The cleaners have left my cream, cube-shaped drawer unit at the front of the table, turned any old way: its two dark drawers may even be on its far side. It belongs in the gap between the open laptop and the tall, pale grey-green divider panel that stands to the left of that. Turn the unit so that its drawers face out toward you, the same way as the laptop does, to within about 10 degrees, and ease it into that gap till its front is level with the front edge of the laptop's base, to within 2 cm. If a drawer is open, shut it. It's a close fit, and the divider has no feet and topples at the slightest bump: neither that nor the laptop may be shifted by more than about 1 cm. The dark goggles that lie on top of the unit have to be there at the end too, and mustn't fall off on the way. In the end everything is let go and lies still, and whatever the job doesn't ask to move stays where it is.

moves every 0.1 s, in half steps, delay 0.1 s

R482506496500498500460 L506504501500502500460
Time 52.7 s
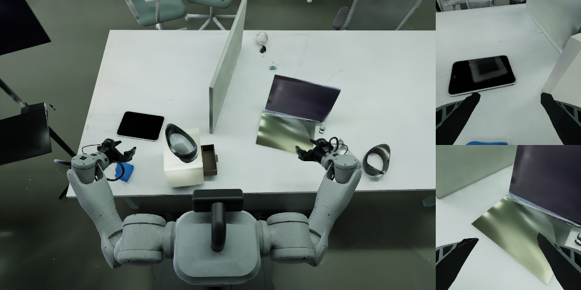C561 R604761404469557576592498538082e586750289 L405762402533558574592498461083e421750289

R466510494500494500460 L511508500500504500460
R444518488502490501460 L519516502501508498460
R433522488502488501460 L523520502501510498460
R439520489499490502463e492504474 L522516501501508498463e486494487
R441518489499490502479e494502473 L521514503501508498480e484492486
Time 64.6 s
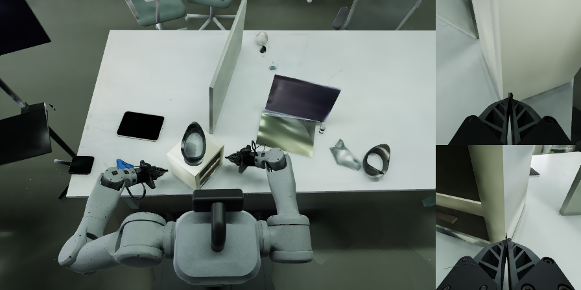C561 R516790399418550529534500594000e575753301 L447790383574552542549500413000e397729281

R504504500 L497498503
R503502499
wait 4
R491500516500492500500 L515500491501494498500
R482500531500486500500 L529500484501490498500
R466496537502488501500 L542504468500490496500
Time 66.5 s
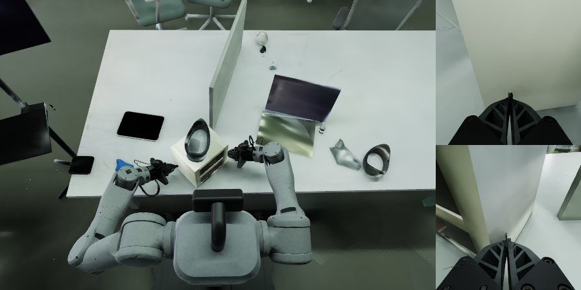C561 R516790405418550528532500595000e576751308 L460791392572551548556499417000e403736284

R532500492499508502500 L532494556
R533500490500506500500e525498478 L536494551503504499500
R532498488500506500500e526496476 L538494547502506501500
R531502485500508500500 L541494546502506501500
R529502484500508500500 L543494545503506499500
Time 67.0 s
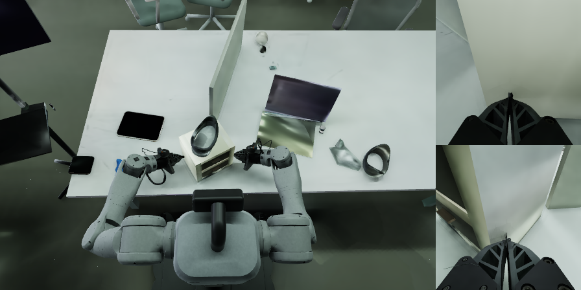C561 R525790403420550534539499592000e581750302 L467791404573551546553500415000e409740297

R530500482500508500500 L547496543501506498500
R530498481499508502500 L549496541500506500500
R528500477499506502500 L551494538502506501500
R527502479500506500500 L552494536503506499500e542512543
R526500476500508500500 L555496533501508498500e543510541
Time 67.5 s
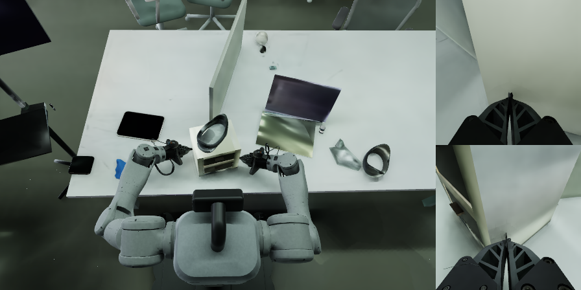C561 R533790398423550539545500589000e584751293 L477791414575551543550500413000e416742309

R524500476500508500500 L558496532501506498500
R521500472499508502500 L558494528502506501500
R519500471499508502500 L559496524502506501500
R517500472500508500500 L557496521501506498500
R511500474500506500500 L552496516501506498500
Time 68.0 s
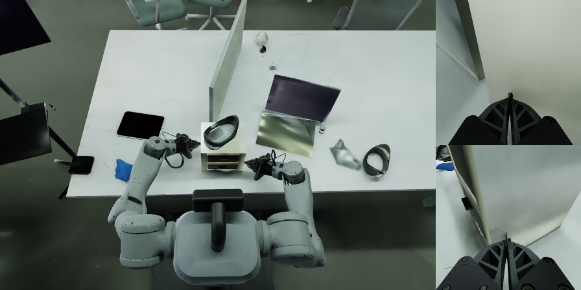C561 R539790392426550545552499585000e585750284 L489790422576550541547500412000e424743317

R507500479499504502500 L543498512500506500500
R503498488 L529498504
R502498490500502500500 L525498502
R500498489 L526500501
R500500489499502502500 L528500501502504501500
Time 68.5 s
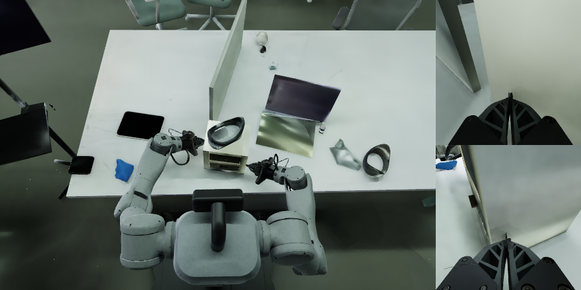C561 R541790389428550547554499584000e585750279 L494790424577550540546500411000e428742322

R500500491 L524500500
R500498491499502502500 L522500499
R499498493 L519500497
R498498495 L518502499500504500500
R498498495502502501500 L518502499
